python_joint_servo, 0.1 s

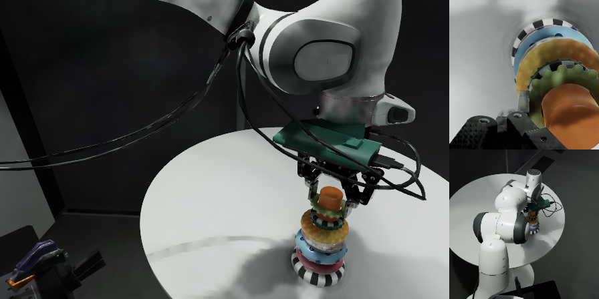R joints -17 31 -14 -95 9 125 -34, 596 -330 166, 0 0 -100, -2 100 0, 62. Camera 193 -489 500, 60 64 -48, 72 -69 -3
arm.servo_j([-0.290, 0.546, -0.252, -1.650, 0.149, 2.179, -0.594])
arm.gripper.move(0.062)

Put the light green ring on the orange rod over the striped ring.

arm.servo_j([-0.293, 0.556, -0.249, -1.655, 0.154, 2.198, -0.598])
arm.gripper.move(0.042)
